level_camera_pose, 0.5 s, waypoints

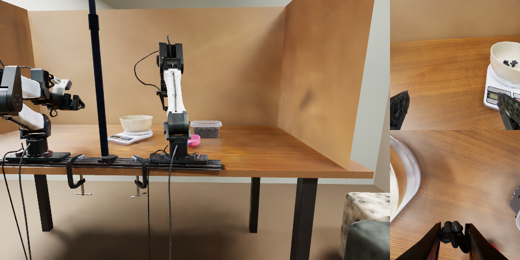R -148 135 1205, -1 100 5, 98 0 22, 21. L -547 105 1054, 23 27 94, 97 0 -23, 96. Camera 290, 0 20 98, 100 0 0
R463534551499600505598500522021 L363526514523527594597500477096

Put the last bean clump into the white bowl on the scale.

R440533549497600509597501525020
